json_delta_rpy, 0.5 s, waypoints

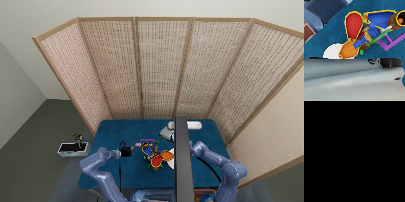R 443 -5 360, -19 9 -98, 58 81 -4, 21, tips -32 87 128, -31 130 131, -28 83 92, -42 84 79, -72 97 93. L 406 249 277, 48 -86 15, 44 9 -90, 29, tips 17 81 124, 15 133 127, 15 85 84, 29 85 71, 58 99 87. Camera -56 73 1302, 70 4 -72, 5 -100 0

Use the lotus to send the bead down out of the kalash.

{"right": {"position": {"x": 0.4, "y": -14.6, "z": -7.3}, "rotation": {"roll": 0.1, "pitch": -0.1, "yaw": 0.0}, "grip": 0.28, "thumb": {"thumb_x": 0.1, "thumb_y": 0.2, "thumb_z": -0.1}, "index": {"index_x": 0.1, "index_y": -0.7, "index_z": -0.2}}, "left": {"position": {"x": -0.1, "y": -0.1, "z": -0.1}, "rotation": {"roll": 0.1, "pitch": 0.1, "yaw": 0.1}, "grip": 0.37, "index": {"index_x": -0.1, "index_y": -0.7, "index_z": -0.2}, "little": {"little_x": 0.0, "little_y": -0.1, "little_z": -0.1}}}
